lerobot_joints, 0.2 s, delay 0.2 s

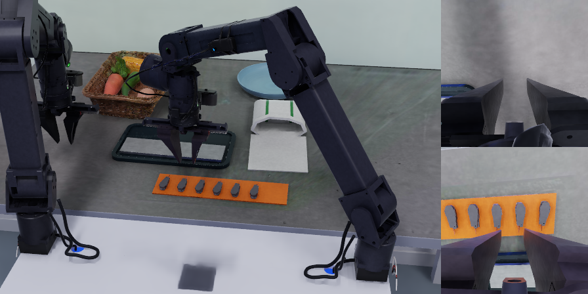R joints 58 131 108 -71 2 64, 222 64 73, -2 -1 -100, 9 100 -1, 26. L joints 9 89 59 -57 3 14, 265 337 76, 2 -3 -100, 7 100 -3, 26. Camera -820 -138 761, 84 11 -53, 12 -99 0
{"right_j1.pos": 58.1, "right_j2.pos": 131.4, "right_j3.pos": 108.0, "right_j4.pos": -70.6, "right_j5.pos": 2.0, "right_j6.pos": 64.2, "right_grip.pos": 29, "left_j1.pos": 9.1, "left_j2.pos": 88.8, "left_j3.pos": 58.5, "left_j4.pos": -56.7, "left_j5.pos": 2.9, "left_j6.pos": 13.7, "left_grip.pos": 30}

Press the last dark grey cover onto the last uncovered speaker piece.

{"right_j1.pos": 58.1, "right_j2.pos": 130.9, "right_j3.pos": 108.3, "right_j4.pos": -70.5, "right_j5.pos": 2.6, "right_j6.pos": 63.9, "right_grip.pos": 31, "left_j1.pos": 9.1, "left_j2.pos": 88.8, "left_j3.pos": 58.5, "left_j4.pos": -56.7, "left_j5.pos": 2.9, "left_j6.pos": 13.7, "left_grip.pos": 31}
